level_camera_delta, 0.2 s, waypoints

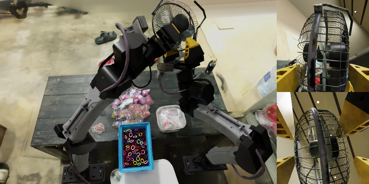R 129 395 434, -25 -77 59, 41 -63 -65, 94. L 83 370 440, 62 -1 78, 43 -83 -35, 75. Camera 935, -2 85 52, 100 2 0

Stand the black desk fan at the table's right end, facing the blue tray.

R502504509497502501500 L500500500500500500459
